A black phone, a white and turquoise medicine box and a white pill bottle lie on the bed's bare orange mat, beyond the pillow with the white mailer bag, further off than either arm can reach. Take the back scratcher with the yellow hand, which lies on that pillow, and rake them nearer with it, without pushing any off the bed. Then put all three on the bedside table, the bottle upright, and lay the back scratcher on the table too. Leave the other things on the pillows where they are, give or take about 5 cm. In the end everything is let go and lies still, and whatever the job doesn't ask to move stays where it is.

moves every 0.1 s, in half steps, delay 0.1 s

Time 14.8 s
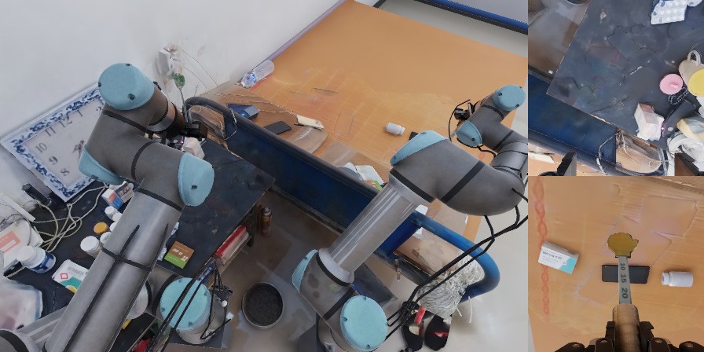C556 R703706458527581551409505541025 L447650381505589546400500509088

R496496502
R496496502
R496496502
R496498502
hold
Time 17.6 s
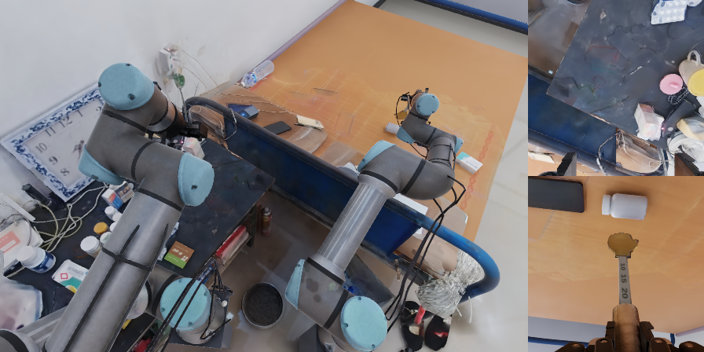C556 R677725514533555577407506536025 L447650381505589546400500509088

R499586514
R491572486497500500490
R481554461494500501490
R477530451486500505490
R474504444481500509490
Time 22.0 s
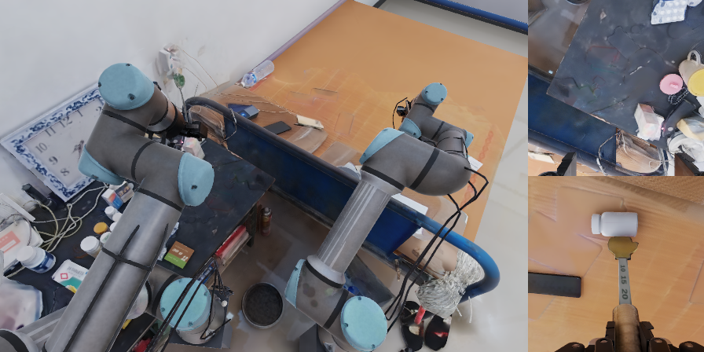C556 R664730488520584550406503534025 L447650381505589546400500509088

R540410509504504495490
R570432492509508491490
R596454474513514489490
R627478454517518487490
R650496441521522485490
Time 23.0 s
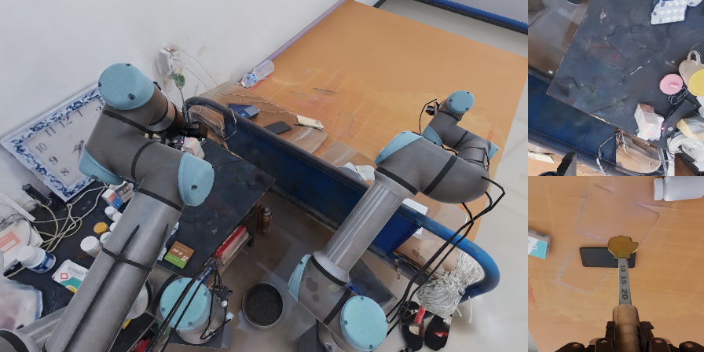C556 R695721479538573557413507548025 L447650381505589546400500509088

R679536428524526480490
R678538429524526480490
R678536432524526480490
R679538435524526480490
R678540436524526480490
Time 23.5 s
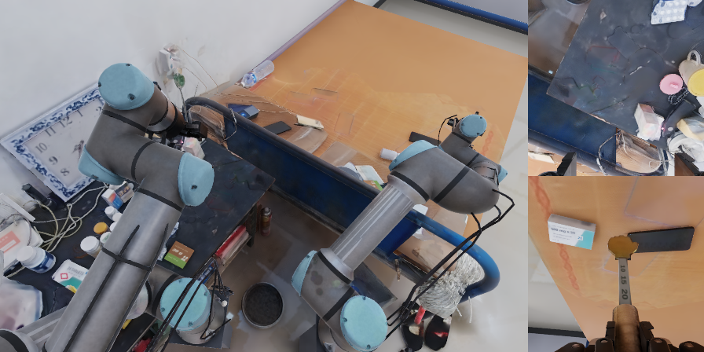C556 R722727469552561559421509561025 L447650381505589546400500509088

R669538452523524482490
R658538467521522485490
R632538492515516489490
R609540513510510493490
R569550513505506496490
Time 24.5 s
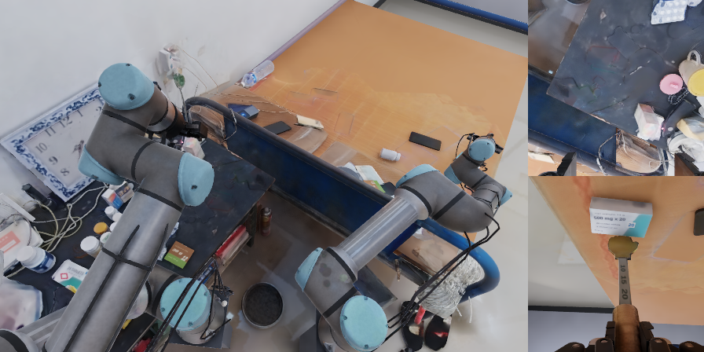C556 R750741462564550559429507570025 L447650381505589546400500509088

R467476426485464514490
R469472423482460514490
R472470423481458516490
R472470423479458515490
R470470426478458513490
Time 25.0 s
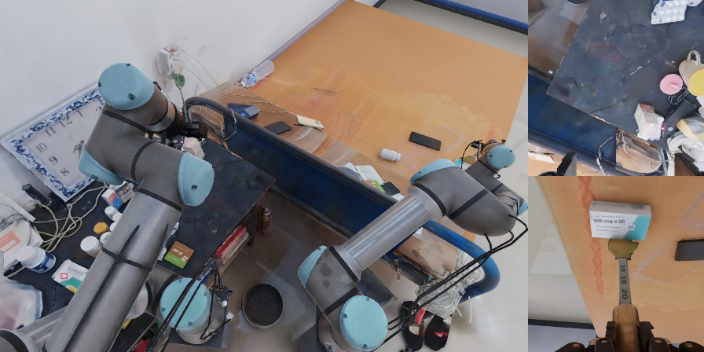C556 R746739452549559565417507556025 L447650381505589546400500509088

R465472430476458510490
R458474432473460503490
R450478433471462499490
R443482426476462492490
R438488415479464487490
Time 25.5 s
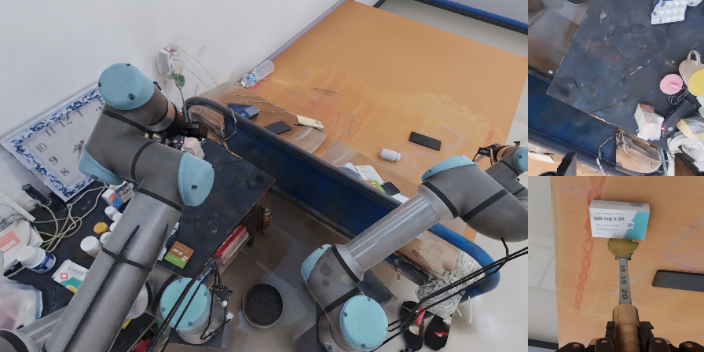C556 R740736441532569565407510536025 L447650381505589546400500509088

R438492408486466485490
R439496404490468483490
R451498417493474485490
R462498433497478488490
R476498455497486490490
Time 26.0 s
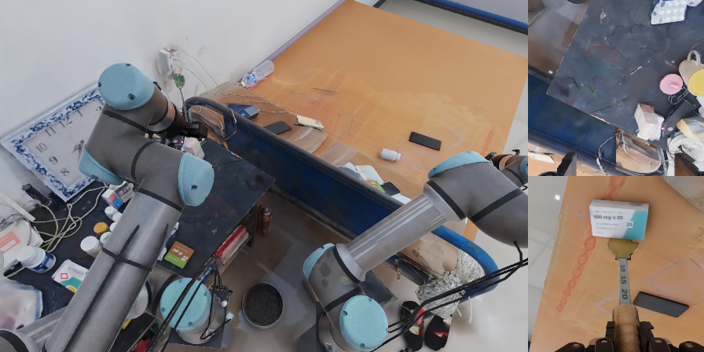C556 R731735429526572564404518519025 L447650381505589546400500509088

R487496471499490494490
R495496484
R499494492
R501494496
R502494497
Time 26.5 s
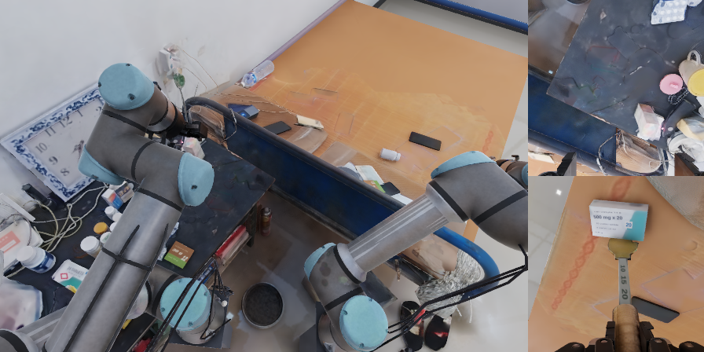C556 R728736424525572565403521513025 L447650381505589546400500509088

R501496498
hold
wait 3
R502490504
R502482507
R505460524
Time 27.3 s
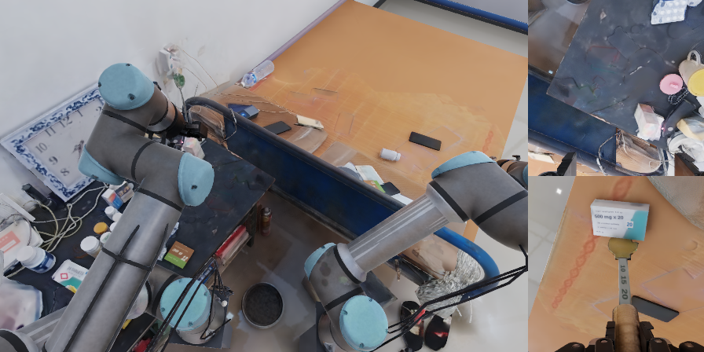C556 R728735424525572565403521513025 L447650381505589546400500509088

R506440539503502500490
R499446569507504500490
R490458592510506500490
R478482622516508502490
R467506647520510503490
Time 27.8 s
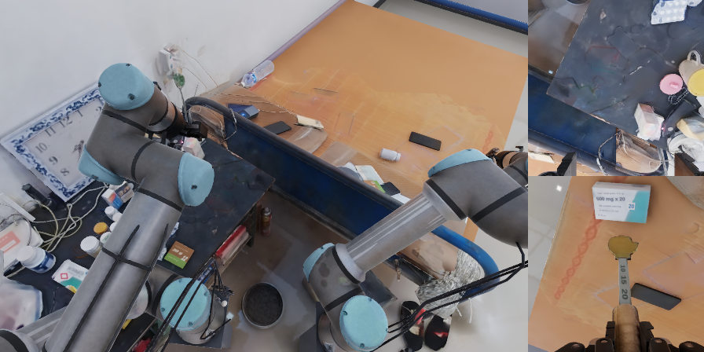C556 R728728431526570566403521515025 L447650381505589546400500509088

R459520665522512504490
R453530676525512503490
R450536684526514504490
R448538687528514503490
R445540688528514503490
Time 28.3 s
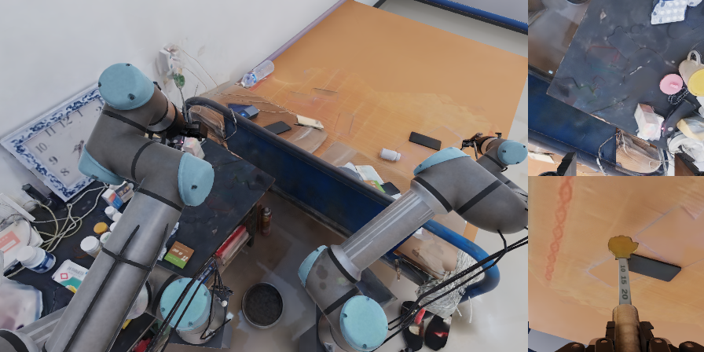C556 R723730455529563572404517523025 L447650381505589546400500509088

R444542689529514504490
R450542684526512504490
R458542677525512503490
R478540655518508503490
R497540634512506501490
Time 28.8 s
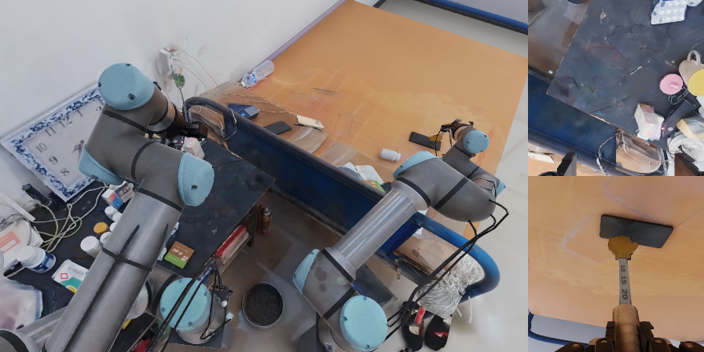C556 R716736483533553578406512532025 L447650381505589546400500509088

R502546593503504502490
R502550556
R497542525489502505490
R494532505482502507490
R492522494476502510490
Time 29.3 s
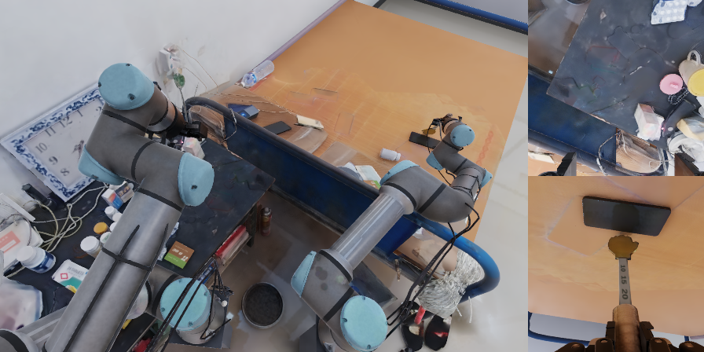C556 R716742496534552579406510534025 L447650381505589546400500509088

R491516489473502510490
R491508486470504510490
R491508486470504510490
R488506476474500508490
R486502465481496506490
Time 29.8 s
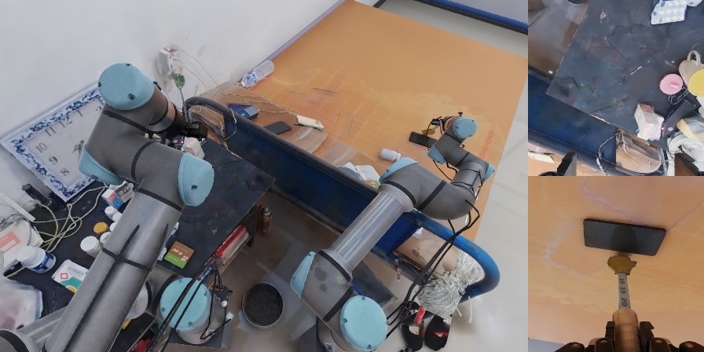C556 R715744494532564570406510534025 L447650381505589546400500509088

R483498448486490505490
R484498434489484505490
R486498421490480503490
R485498415492476501490
R482498413493476500490
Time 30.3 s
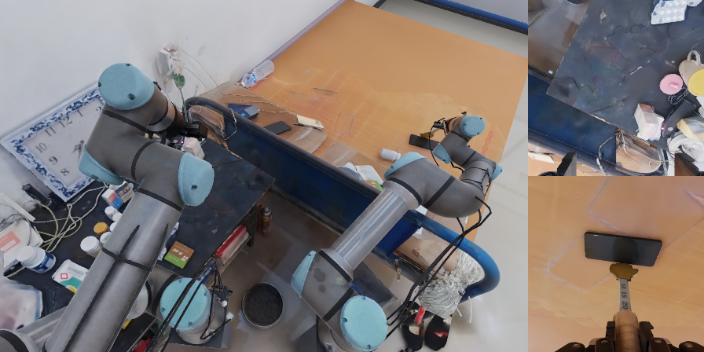C556 R713743486527569567404510528025 L447650381505589546400500509088

R479498413491476499490
R476498414491478496490
R474498414490478493490
R474498414490480493490
R472500413490480490490
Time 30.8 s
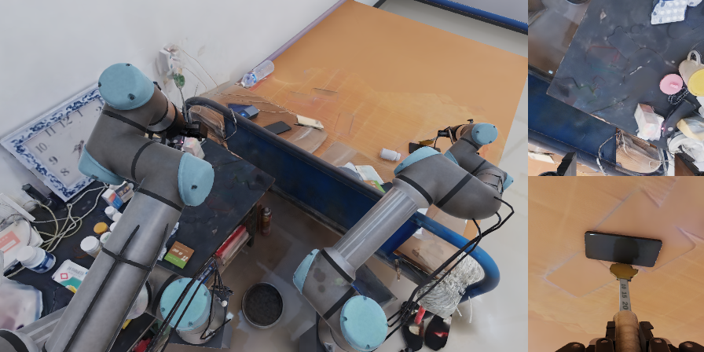C556 R710742473520572567402512515025 L447650381505589546400500509088

R475500412490480490490
R476500411491480489490
R478502407491480489490
R480502406492480487490
R482504403494480488490
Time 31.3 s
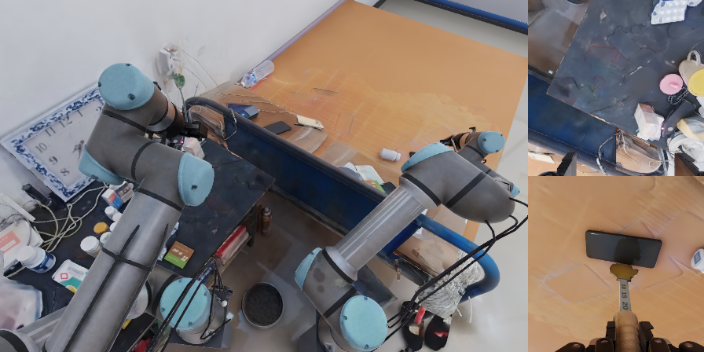C556 R706742460517574565402518504025 L447650381505589546400500509088

R483506401497480488490
R486506401498482489490
R489508400499482487490
R490508401499482487490
R493508401499482487490
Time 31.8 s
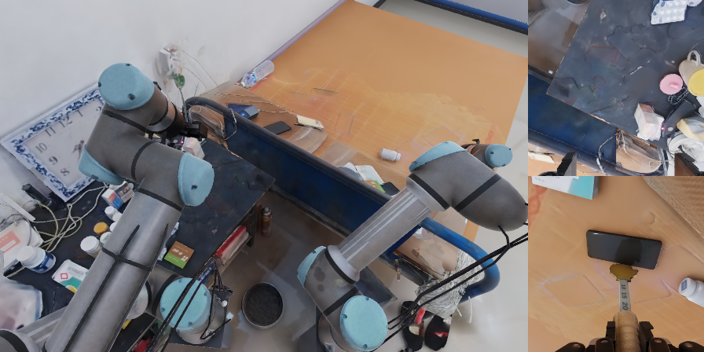C556 R704742446515574565403525494025 L447650381505589546400500509088

R495508415500484490490
R497508429501488491490
R498506452500492493490
R500506470501496496490
R500504483
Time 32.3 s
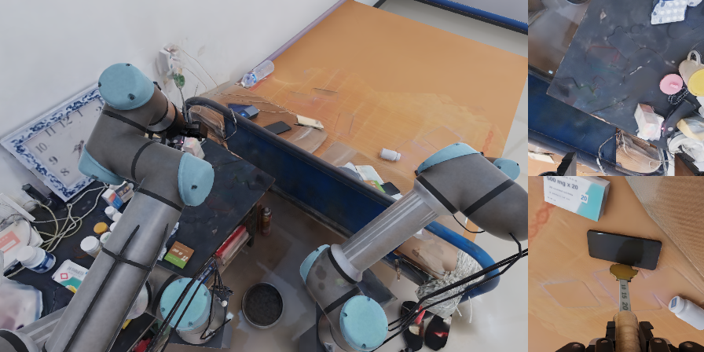C556 R703743434514573567405530487025 L447650381505589546400500509088

R499504492
R501502496
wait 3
R500492500
R500482503
R500452507
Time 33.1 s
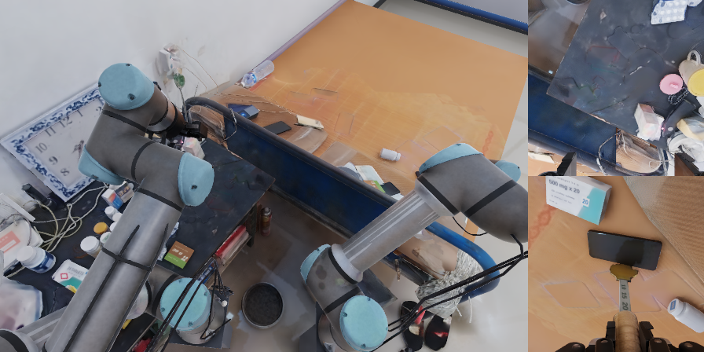C556 R703743432514573567406531487025 L447650381505589546400500509088

R499424512499500502490
R485402514498508513490
R469390515498516523490
R437398508493532544490
R409408503490544562490
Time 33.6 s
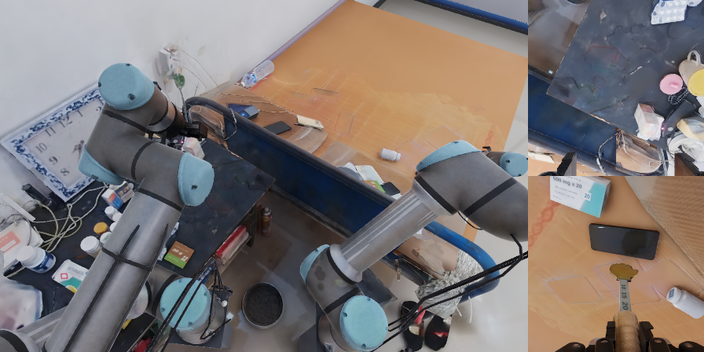C556 R702733433512574566404526489025 L447650381505589546400500509088

R379420496485558581490
R357430492483568594490
R339438487483574604490
R329440484483578609490
R320442482480580612490
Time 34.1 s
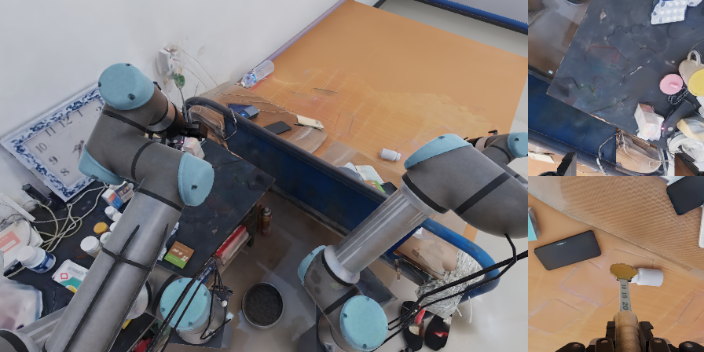C556 R685721432498581558403484518025 L447650381505589546400500509088

R315442482481580615490
R309442480481580615490
R305442479480580616490
R298442479480578616490
R293442478481578617490
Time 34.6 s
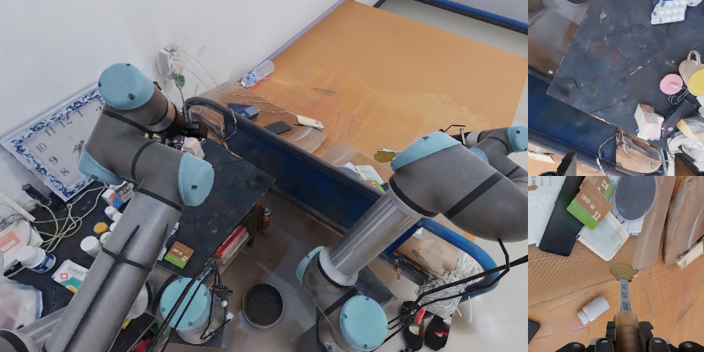C556 R657713429474578557443440556025 L447650381505589546400500509088

R284442474481576617490
R278444472483576619490
R270446469483572614490
R267448466485570613490
R265454462488564605490
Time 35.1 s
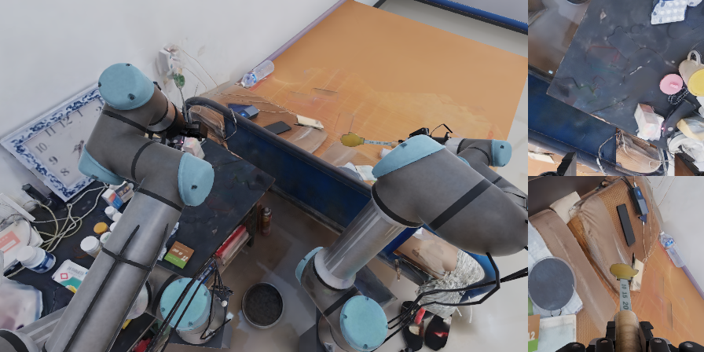C556 R625705425455561565511432572025 L447650381505589546400500509088

R263458458491558600490
R263464456494550590490
R262470453497544582490
R270476449501534570490
R277482446504528560490
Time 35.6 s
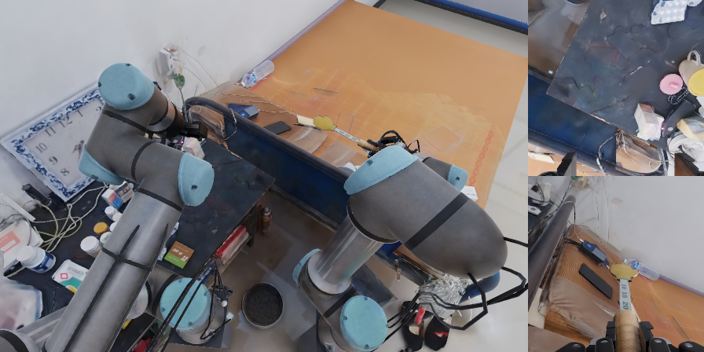C556 R590700419451540577562454563025 L447650381505589546400500509088

R286490443505520551490
R293496441505516544490
R290506436506514539490
R283512431507514538490
R273524421506512536490
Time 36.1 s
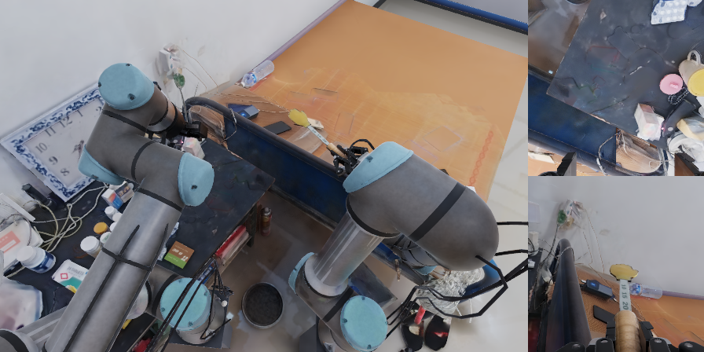C556 R561699412452527584578471555025 L447650381505589546400500509088

R263532411505512534490
R254544400504510532490
R248552390505508531490
R251562383503506527490
R259570379502504524490
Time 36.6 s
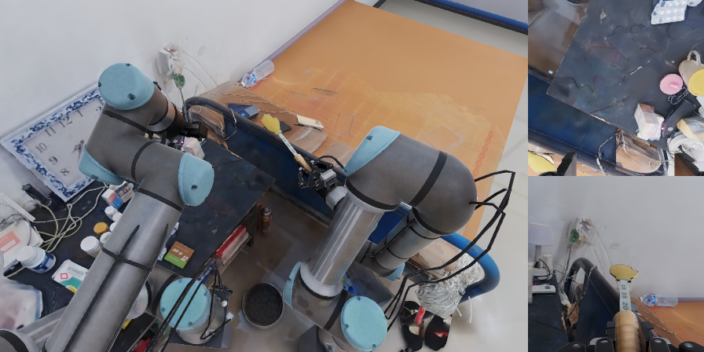C556 R530705402454519586585481550025 L447650381505589546400500509088

R274578375500500517490
R290584377498498513490
R302592378497496508490
R311600379495494504490
R312612398493490500490
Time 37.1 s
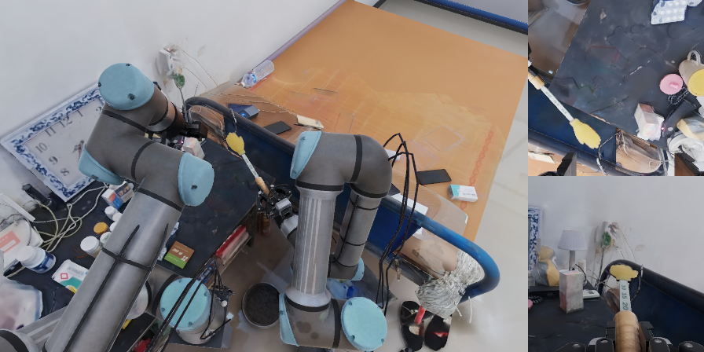C556 R496717384453516587586489549025 L447650381505589546400500509088

R314624416491486496490
R325626449488484493490
R336628477485482489490
R368616498487484491490
R396604511490486493490
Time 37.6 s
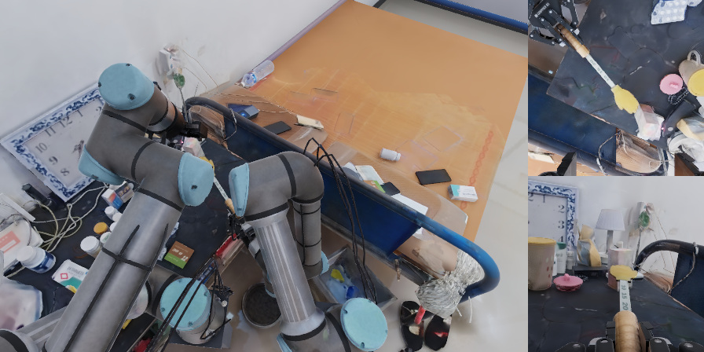C556 R470735374447522582582490556025 L447650381505589546400500509088

R431582514494490495490
R456564513497494498490
R474544508
R485526504
R492516501500498500523
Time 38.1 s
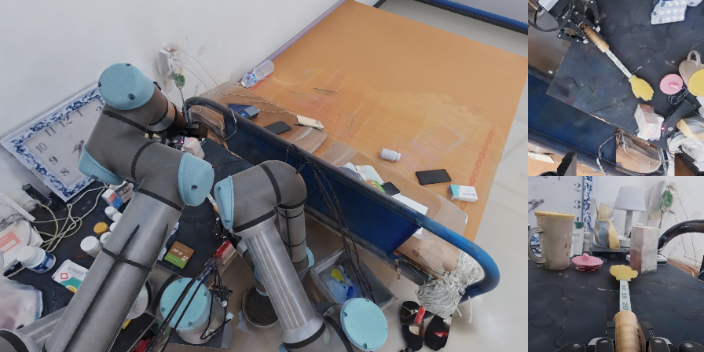C556 R460746376444526579580489560025 L447650381505589546400500509088

R494510501500498500523
R496508499500498500523
R496504499500500500523
R497502500500500500522
R497502500500500500506
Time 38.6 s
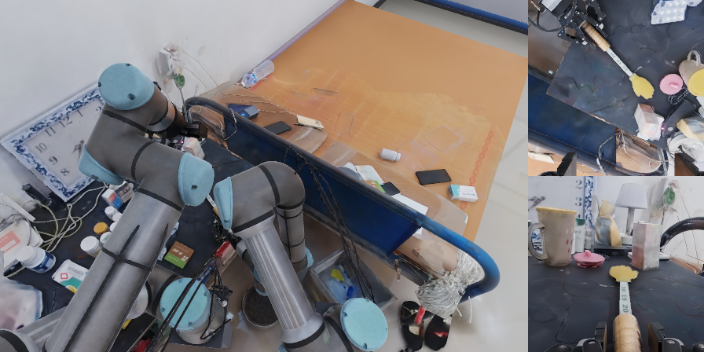C556 R459748376444526579579489560045 L447650381505589546400500509088

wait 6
R502490497
R505480494
R513452485
R521426478
R541412488496506502500
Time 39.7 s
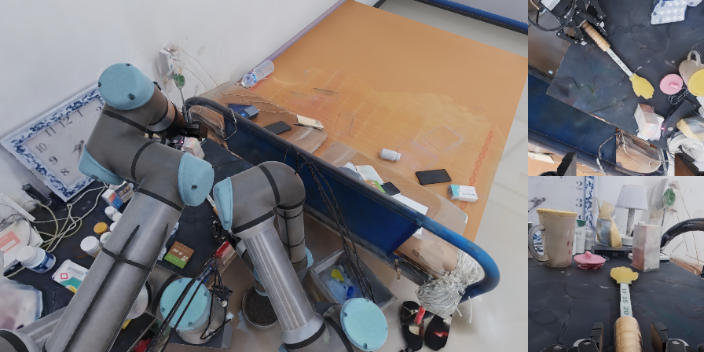C556 R459746375444526578579489560047 L447650381505589546400500509088

R560404502495512504500
R592402527488520506509
R618402549486528509509
R645398569482536511516
R666396581479540512516
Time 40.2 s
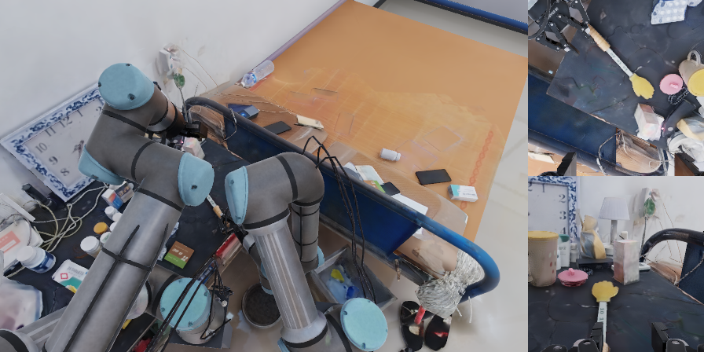C556 R469732377449528581584494555050 L447650381505589546400500509088

R680394589476544512517
R690394592476546512513
R698398592475548514515
R700400592475550514512
R704406590475550514513
